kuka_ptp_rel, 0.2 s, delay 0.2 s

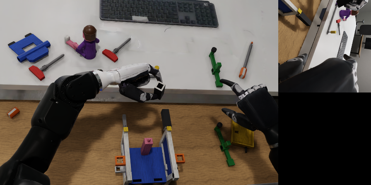R joints -13 -34 30 -8 -53 4 -20, 442 -119 110, 59 61 -53, 42 33 85, 76, tips -22 73 170, -24 160 175, -27 102 120, -46 104 116, -64 103 111. L joints -38 24 -25 17 0 -17 -38, 439 47 112, -29 -83 -47, 85 -45 28, 18, tips -5 94 163, -4 135 174, 7 99 121, 26 105 118, 44 109 116. Camera 8 192 713, 57 -13 -81, -2 -99 14

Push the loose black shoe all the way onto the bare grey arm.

R: PTP_REL {A1 0.14, A2 0.25, A3 -0.52, A4 0.03, A5 -0.19, A6 -0.41, A7 0.23}
R: GRIP(81.9)
L: PTP_REL {A1 -2.46, A2 1.71, A3 -1.94, A4 0.24, A5 3.53, A6 -3.43, A7 0.74}
L: GRIP(0.0)
